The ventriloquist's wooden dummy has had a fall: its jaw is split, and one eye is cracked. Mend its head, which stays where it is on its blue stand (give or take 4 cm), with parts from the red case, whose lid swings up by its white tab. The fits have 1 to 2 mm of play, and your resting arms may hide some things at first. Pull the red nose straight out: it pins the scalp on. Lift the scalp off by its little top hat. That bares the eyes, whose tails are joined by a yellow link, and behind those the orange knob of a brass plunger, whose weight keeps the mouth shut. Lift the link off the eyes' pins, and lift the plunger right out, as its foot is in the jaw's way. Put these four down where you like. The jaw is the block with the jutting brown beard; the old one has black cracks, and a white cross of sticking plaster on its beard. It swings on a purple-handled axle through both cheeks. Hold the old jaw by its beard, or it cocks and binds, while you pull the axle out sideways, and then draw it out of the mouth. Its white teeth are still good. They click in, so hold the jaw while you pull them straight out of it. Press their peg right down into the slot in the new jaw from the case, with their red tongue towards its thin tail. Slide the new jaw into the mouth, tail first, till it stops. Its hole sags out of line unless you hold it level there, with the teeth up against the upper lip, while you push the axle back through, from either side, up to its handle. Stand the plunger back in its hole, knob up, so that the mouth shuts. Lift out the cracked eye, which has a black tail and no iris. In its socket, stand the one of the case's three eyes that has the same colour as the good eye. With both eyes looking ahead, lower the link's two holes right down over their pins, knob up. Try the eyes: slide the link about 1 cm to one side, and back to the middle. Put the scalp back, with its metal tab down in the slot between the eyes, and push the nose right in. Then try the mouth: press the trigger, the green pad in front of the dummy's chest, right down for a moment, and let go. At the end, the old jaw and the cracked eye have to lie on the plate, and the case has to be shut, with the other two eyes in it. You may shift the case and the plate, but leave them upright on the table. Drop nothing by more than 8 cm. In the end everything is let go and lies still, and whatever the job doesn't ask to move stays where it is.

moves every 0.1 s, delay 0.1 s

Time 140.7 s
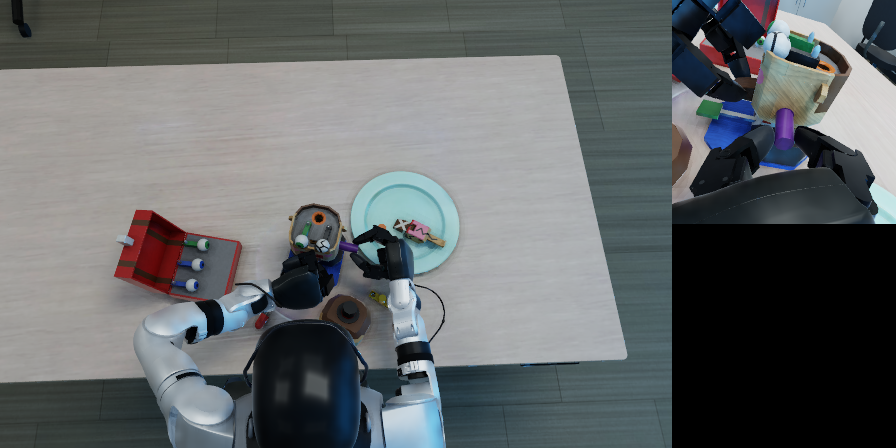C570 R507745323410534528518469593016e534727250 L484747314515561578598499482022e428703273

hold
hold
R499500500500500500521 L500500500500501500519
R499500500500500500521 L500500500500501500519
R499500500500500500516 L500500500500501500516
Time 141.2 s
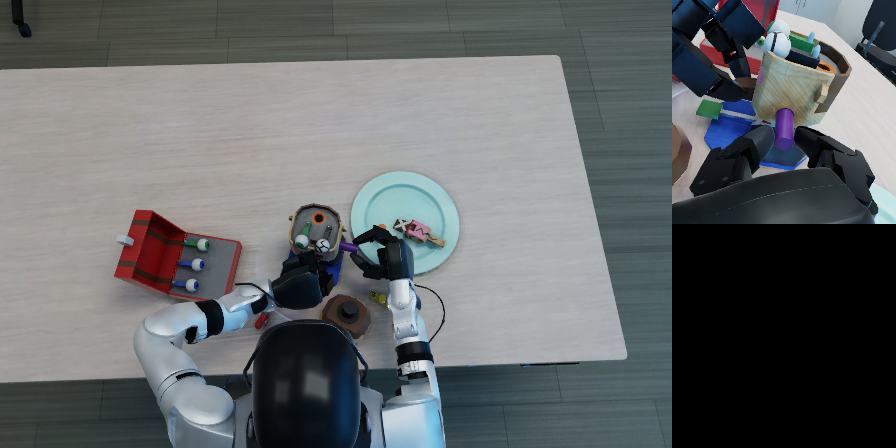C570 R506745323410533528518470594021e534727250 L485747314517561577598498480026e428703273

R502500500500500500511 L498500501500499501510
R502500501500501500508 L497500502500499501508
R502500501500501500507 L497501502500499501507
R502500501500501500506 L498501501500499501506
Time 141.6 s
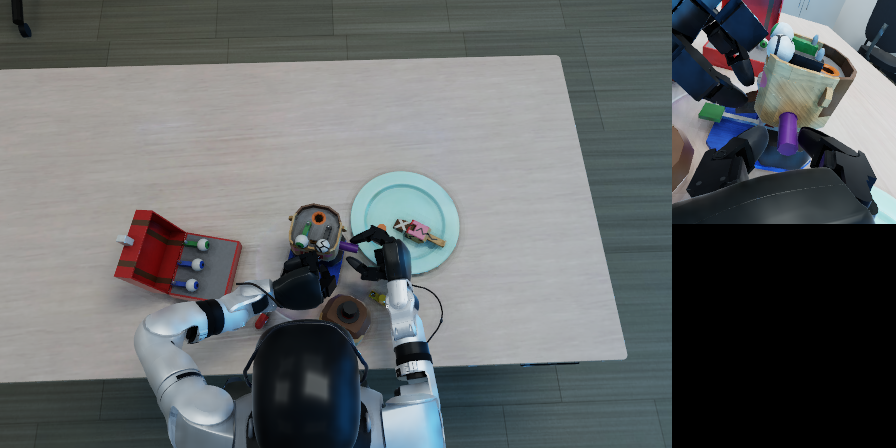C570 R505745323410533527517470594026e533728250 L485747314517561577598498480031e428703273

R502500501500501500506 L498501501500499501505
R510497498500501500506 L497499492500499500505
R517494495500500500506 L495496483500500500505
R521492493500498497505 L495493480499498498505
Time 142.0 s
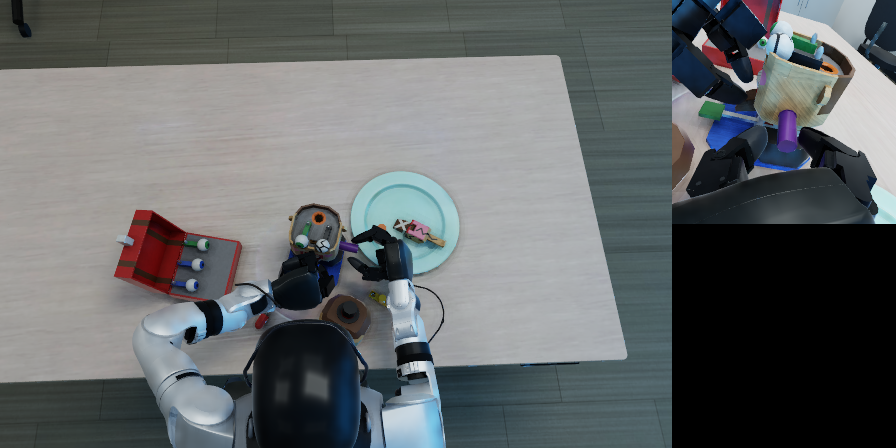C570 R508744322410534527517470594027e535727249 L483746312515562577598499482031e427703272

R520491494501497495505 L496493480498495497505
R516492496501495490505 L489493488496490496505
R513494498501493487505 L481491494494486495505
R511496500501491484505 L476490502493482493496
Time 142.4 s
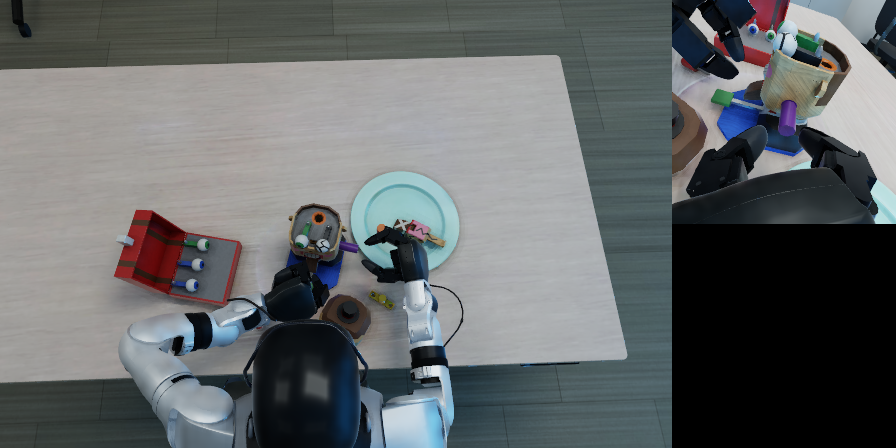C570 R514741321413543522508467594027e540725249 L479744307509564576600496492031e422701269

R510497502501490482505 L475490507492480492500
R508498505501490481505 L475491511492480492492
R507498507501490481505 L474492512492480492493
R505500509500490481505 L474494513491480492486
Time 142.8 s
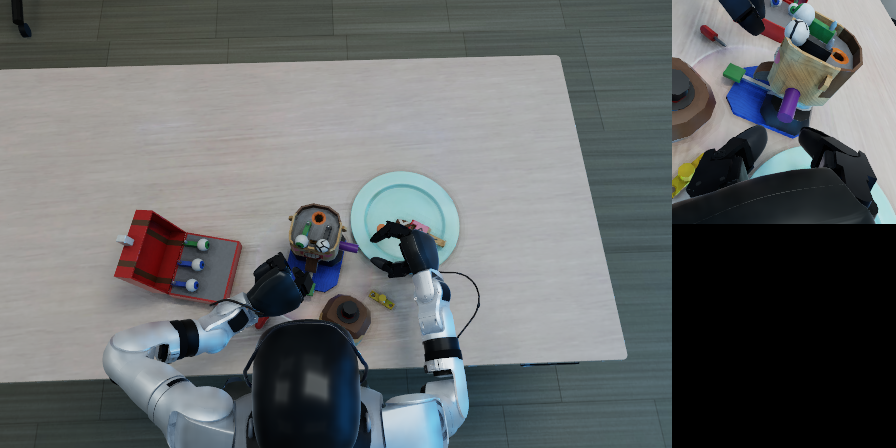C570 R517740323423563512486465593027e545722253 L468741311495572570597488519026e418699265

R505502509500490480505 L474495513491480492488
R504503509500490480505 L474495514491479493492
R504503509500490480505 L473496514492479493500
R504503509500490481505 L472497514492479493500
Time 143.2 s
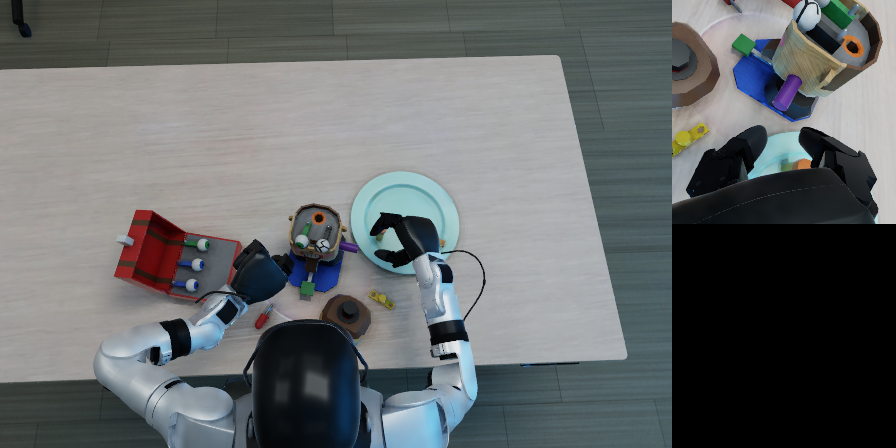C570 R517740327439579504466470589027e547718260 L459739316485579560588483544018e416697263

R504503510501490480505 L471499514492479493500
R505503510501490480505 L470500515492479493500
R505503510501490480505 L469501515492479494500
R505503509500490480505 L468502514492479494500
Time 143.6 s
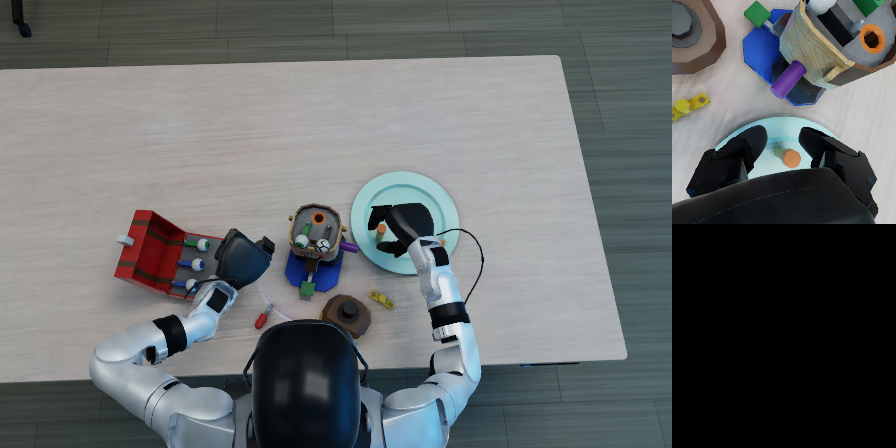C570 R518740330457590500450476584027e548714266 L451739320480585549576482563018e416696263

R506503509500490480505 L468504512492479494500
R507502510500490480505 L467505511492478494500
R507502510501491480505 L467506510492478494500
R507503509501491481505 L467507510492478493500
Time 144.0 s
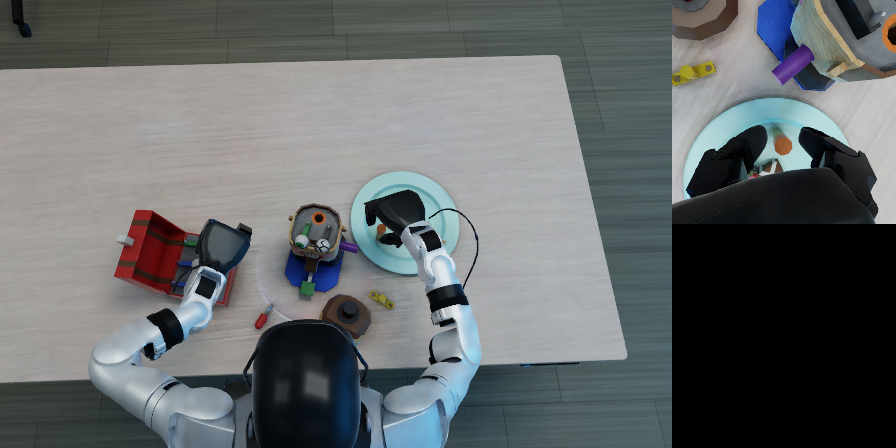C570 R518741334482598497434490574027e546709273 L439741324476591533554485583018e416696263

R507504508501491481505 L467507509492479493500
R506503506500493484505 L468508508492479494500
R504502504500495488505 L470507506492481494500
R502500502500497493505 L478505505495486496500
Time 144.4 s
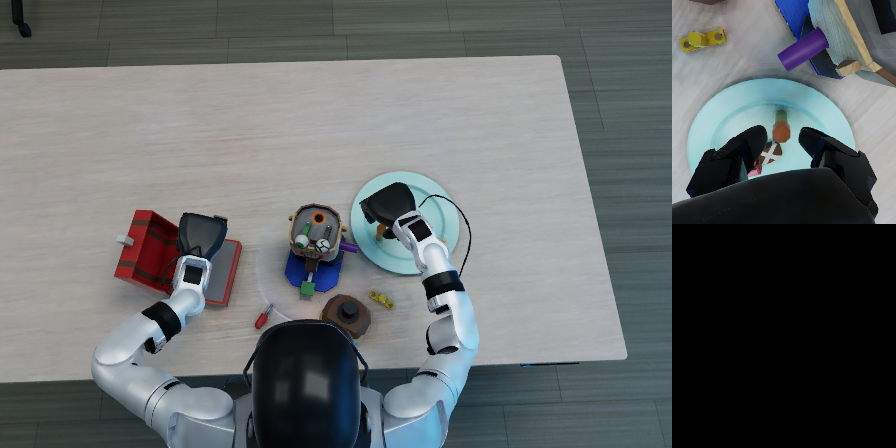C570 R519742335499600497427502568027e545707276 L430744326477595519534490593018e416697263

R501499502501499497505 L481502505496488497500
R501497502501501500505 L484502505497489497500
R501496503501501501505 L484502505497490497500
R501497503501501501505 L486501504498492498500
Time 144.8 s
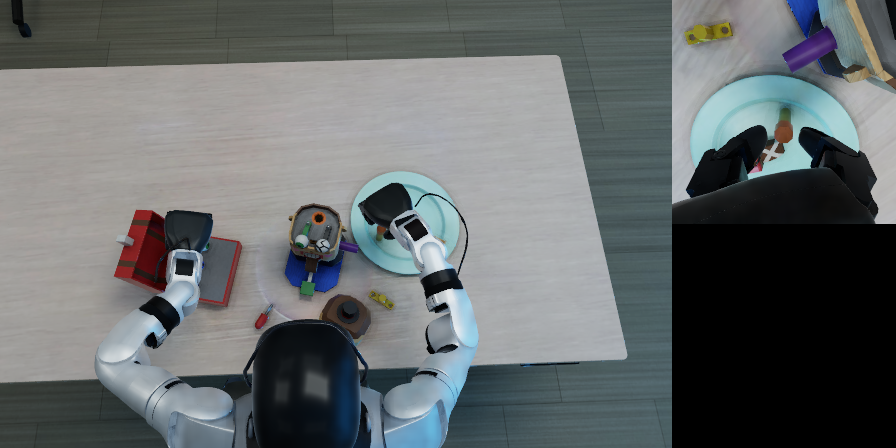C570 R519743335503600497425504566027e545707276 L425746327478597511522494597018e417697264

R502497503501501501505 L488500503498493499500
R501496503501501501505 L490500503498494499500
R500496502501501501505 L490500503499494498500
R500497502500500500505 L489500504499494498500
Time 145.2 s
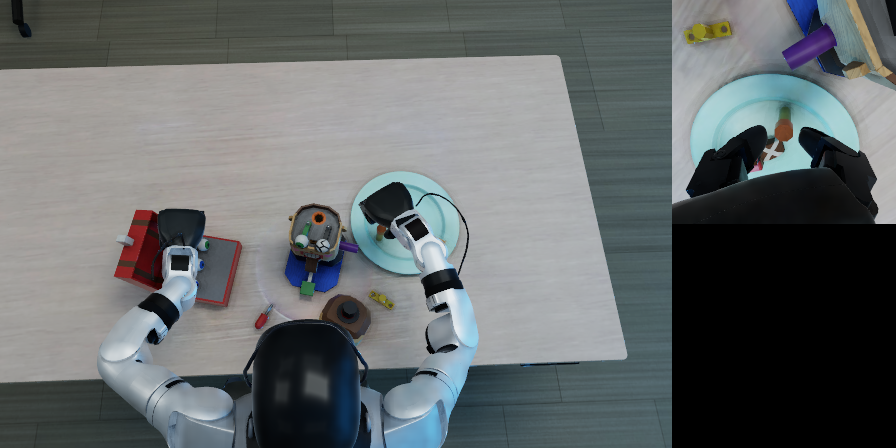C570 R519742335502600498426503567027e545706276 L422747327480598507515496599018e418698265

R500499501500500500505 L490500503499494498500
R500500500500500500505 L493499502499496499500
R500501499500500500505 L496498502
R500501499500500500505 L497498502
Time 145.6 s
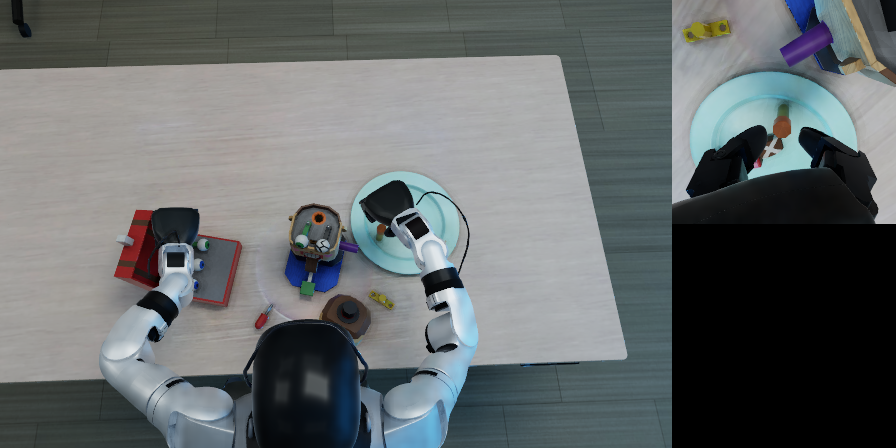C570 R519742336502600498426503567027e545706277 L420747328481598504511498599018e418698266

R500501500500500500505 L497498502
R500501500500500500505 L497498501
R500500500500500500505 L498498501
R500500500500500500505 L498499501
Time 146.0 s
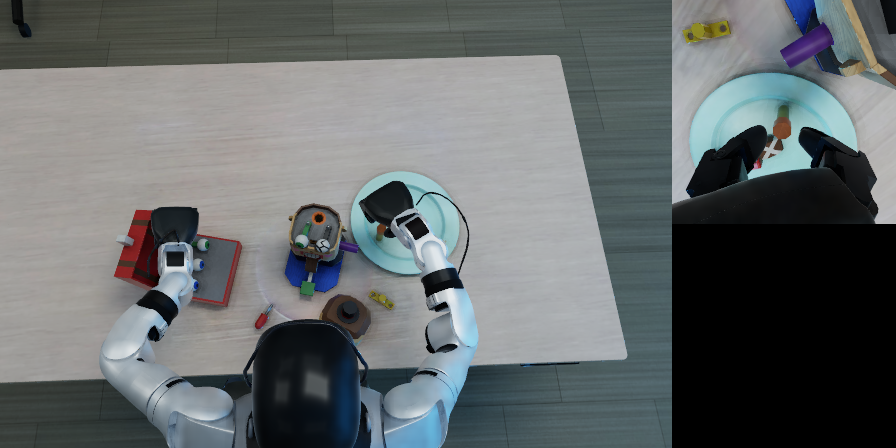C570 R519742336502600498426503567027e545706277 L420747328481598505511497599018e418698266

R500500500500500500505 L498499501
R500500500500500500505
R500500500500500500505
R500500500500500500505
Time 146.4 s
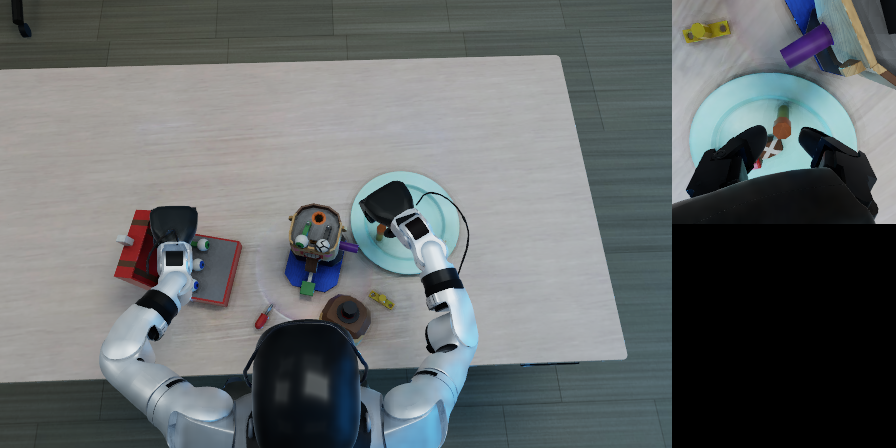C570 R519742336502600498426503567027e545706277 L420747328481598505510497599017e418698266

R500500500500500500505
R502504500500499500505 L500504499
R503507500500498500505 L499507498
R503511500499498500505 L499512499
R501512500500499499505 L500514499
R499511500500499499505 L500514499
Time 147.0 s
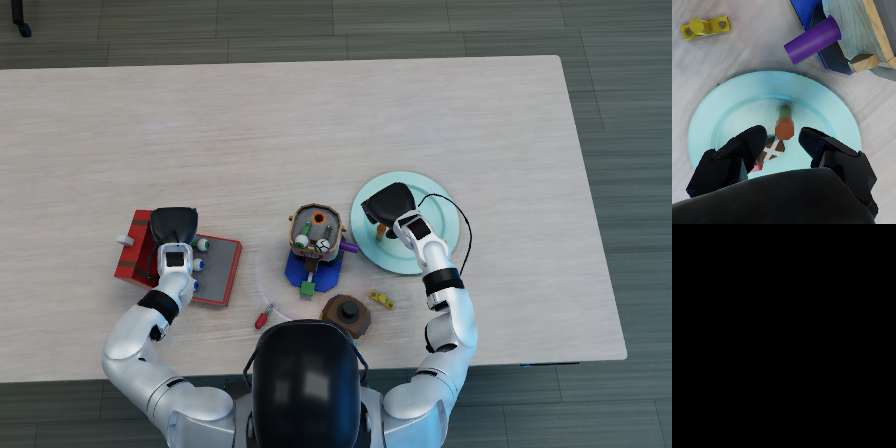C570 R520745336502600498426503567027e544706277 L420749329481598505510497599017e419699266

R499507500500499499505 L499510498
R500507499499499500505 L499509497
R500506500500499500505 L500510497
R499506500500499500505 L500511498
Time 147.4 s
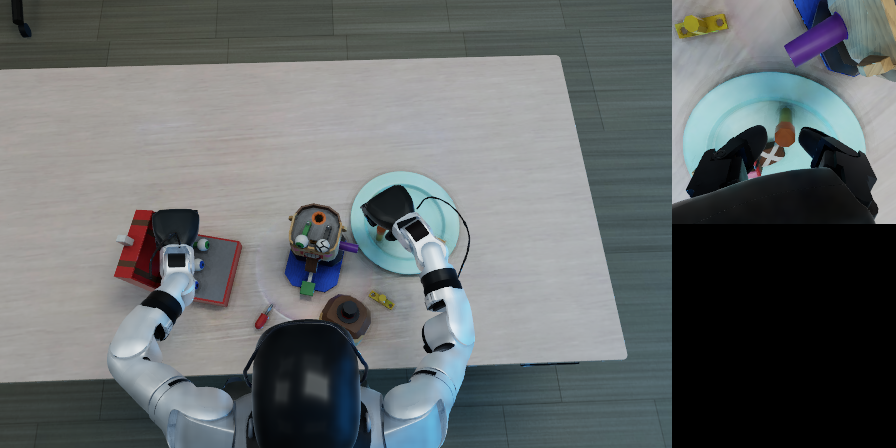C570 R520748336502600498425503567027e543707277 L419752329481598506510496599017e420701267

R499506500500499499505 L500510498
R499505500500500499505 L500509497
R499503500500500500471 L500507497499501501484
R499501500500499500471 L500505497499501501484
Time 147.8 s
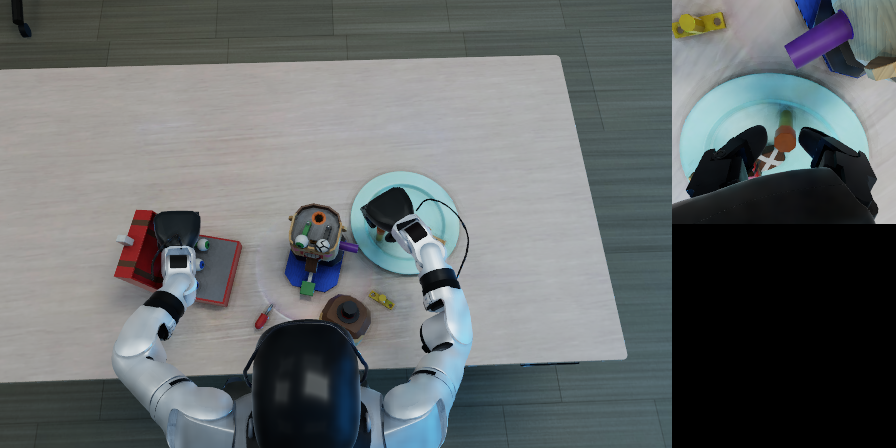C570 R520749336502600498425503566021e543707277 L419754329481598506510496599011e421702267

R500501500500499500482 L500504498499501501491
R500501500500499500486 L501504498
R499501499500500499486 L501504498
R499501499499500499486 L501504498
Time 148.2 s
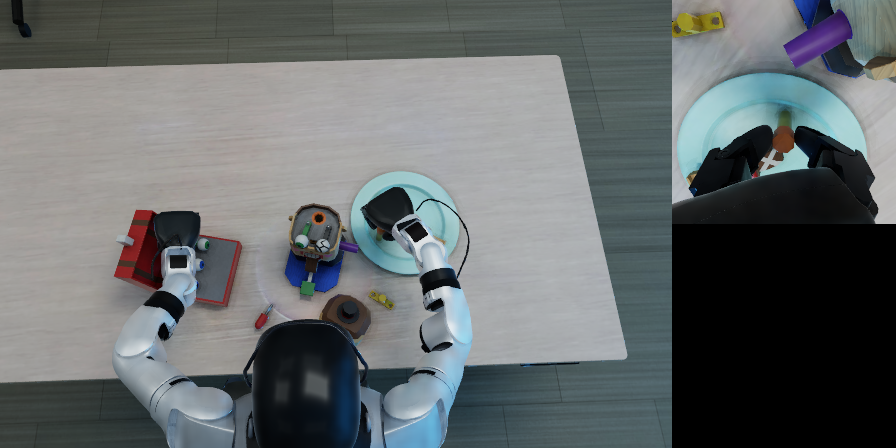C570 R520749336502600498425502566017e542707277 L419754329481598506510496599007e421702267

L501503498
L501502498
L501503497
L500503497
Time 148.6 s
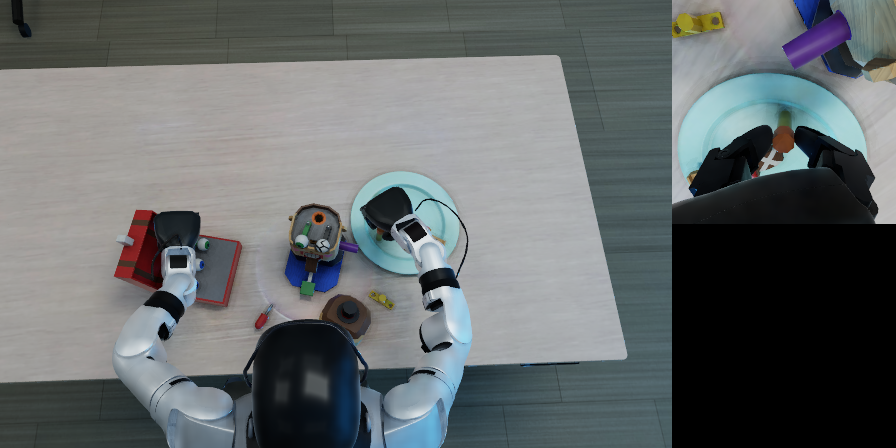C570 R520749336502600498425503566017e542707277 L419754329481598506510496599007e421702267

L500503497
L500503497
L500503498
L500503498
L500502498
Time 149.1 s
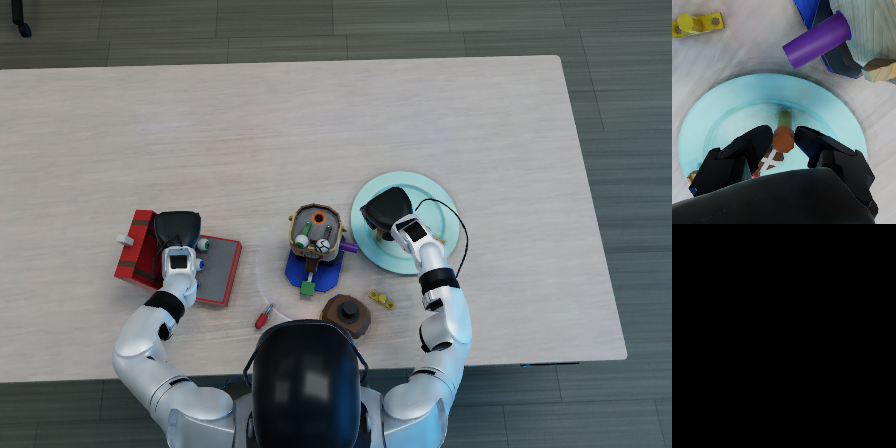C570 R520749336502600498425503566017e543707277 L419754329480598506510496599007e421702267

L501502498
R500491500 L500502498
R500483500 L500502498
R497466501502496501490 L500502498
R495453505503493502490 L500502498
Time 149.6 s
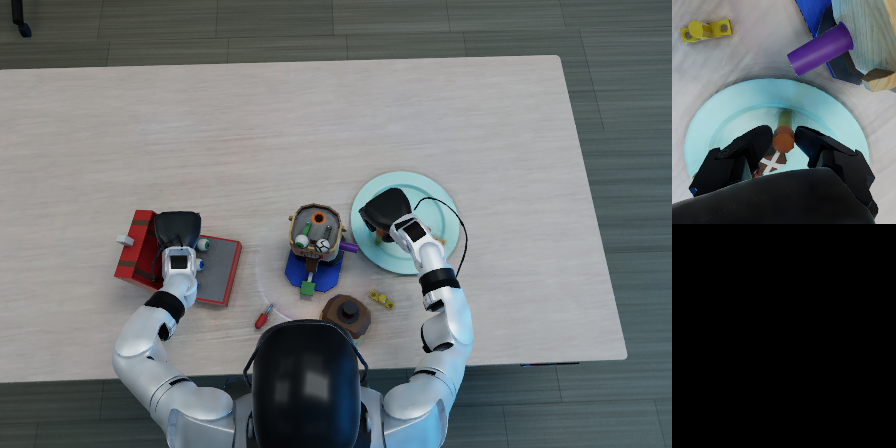C570 R520746334504600495424506565017e543706278 L419754329480598506510496599007e421702267

R485443505503488502490 L500502498
R476439504503485502490 L500502498
R471440502503484502490 L500502499
R470442501502485501490
